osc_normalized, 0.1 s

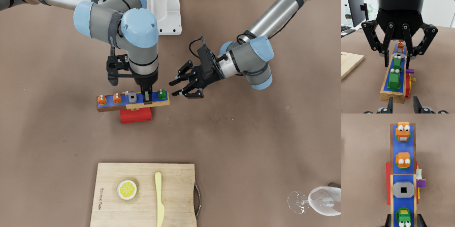R 489 -25 131, 0 -1 -100, -100 -6 0, 46. L 460 66 115, 13 -84 -52, -98 -18 5, 38. Camera 848 10 803, -39 5 -92, 5 100 4

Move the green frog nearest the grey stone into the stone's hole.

[0.000, 0.000, 0.000, 0.000, 0.000, 0.000, -0.05, 0.005, 0.003, 0.002, 0.000, -0.008, -0.010, 0.15]
